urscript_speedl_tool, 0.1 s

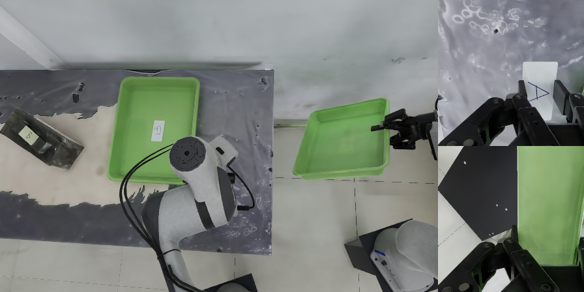R 379 1009 290, -84 54 0, -42 -66 62, 50. L -121 898 132, 0 100 -1, -100 0 5, 35. Camera 999, -11 96 26, 99 12 0

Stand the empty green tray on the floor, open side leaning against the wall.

speedl(in_tool([-0.086, -0.043, 0.034, 0.21, -0.03, 0.31]), a=5) # right
rq_move(228) # right
speedl(in_tool([0.053, 0.030, 0.011, 0.00, 0.00, 0.00]), a=5) # left
rq_move(255) # left
